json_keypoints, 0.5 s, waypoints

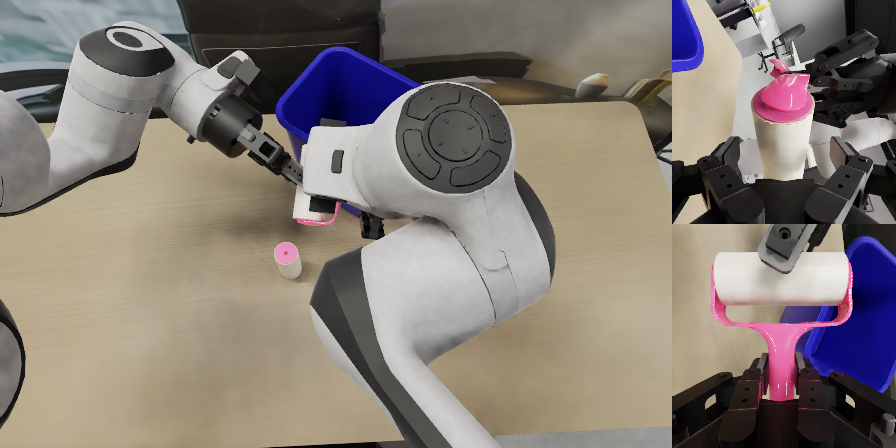R 436 -91 329, 36 7 -93, 93 -16 34, 21. L 452 -11 320, -61 -78 -17, -33 6 94, 81. Camera 174 -38 862, 37 -1 -93, -3 -100 0
{"right": {"points": [393.0, -98.6, 441.0, 416.9, -87.4, 322.2, 455.0, -93.9, 336.3]}, "left": {"points": [524.9, 82.8, 340.2, 435.3, -7.7, 367.5, 469.1, -13.4, 272.6]}}

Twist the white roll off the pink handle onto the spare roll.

{"right": {"points": [393.0, -98.5, 441.0, 426.5, -89.1, 325.7, 445.3, -92.2, 332.7]}, "left": {"points": [523.9, 78.6, 338.2, 445.5, -13.6, 333.4, 456.6, -15.5, 302.4]}}
